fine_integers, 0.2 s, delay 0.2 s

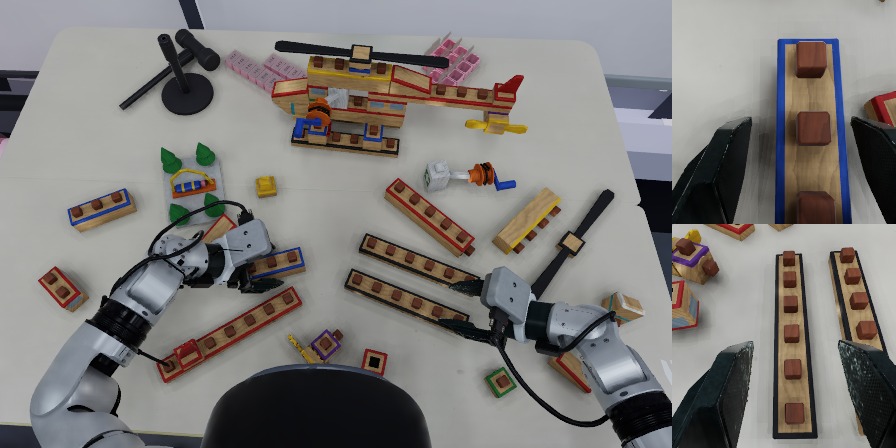R 230 -164 72, 31 80 -52, 93 -38 -3, 48. L 304 96 19, 21 -68 -71, -96 -29 -1, 57. Camera 63 -5 700, 42 1 -91, 1 -100 0
22963,-16367,7193,-19457,-12807,-10676,4804,30350,9580,1913,20389,-15232,8533,5657

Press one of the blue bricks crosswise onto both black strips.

22958,-16371,7197,-19465,-12825,-10663,4914,30063,9644,1446,20343,-15247,8400,0
